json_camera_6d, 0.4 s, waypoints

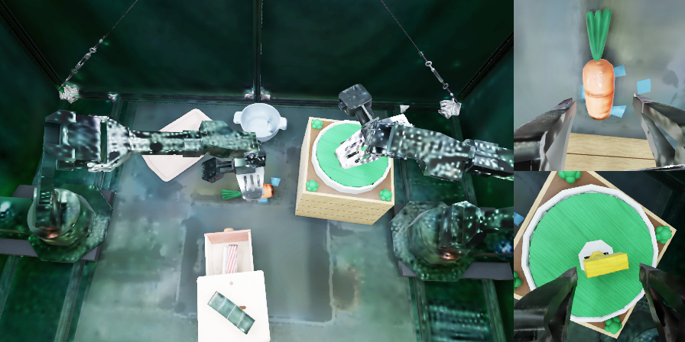R 225 -59 767, -3 -7 100, 88 -48 -1, 62. L -12 31 922, -1 40 91, -12 -91 40, 59. Camera 927, 1 -41 -91
{"right": {"position": [0.225, -0.059, 0.767], "rotation": [-0.478, -0.875, -0.071, 0.878, -0.479, -0.007], "gripper": 0.062}, "left": {"position": [-0.012, 0.031, 0.922], "rotation": [-0.993, 0.105, -0.057, -0.119, -0.909, 0.400], "gripper": 0.059}}

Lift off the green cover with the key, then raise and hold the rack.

{"right": {"position": [0.223, -0.061, 0.765], "rotation": [-0.499, -0.836, 0.226, 0.866, -0.485, 0.121], "gripper": 0.063}, "left": {"position": [-0.012, 0.032, 0.922], "rotation": [-0.994, 0.096, -0.055, -0.110, -0.910, 0.401], "gripper": 0.060}}
